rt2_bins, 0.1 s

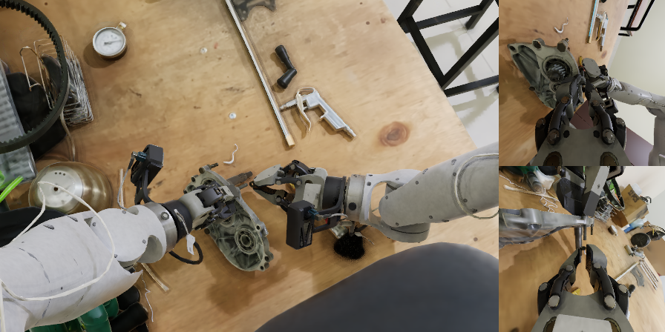R 390 -84 63, 59 79 -18, 71 -39 59, 10. L 385 -29 110, 14 -75 -65, 12 -64 76, 7. Camera 194 28 1017, 23 -11 -97, -44 -90 0

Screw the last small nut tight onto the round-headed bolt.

0 128 128 128 128 128 128 255 128 128 128 128 128 128 255
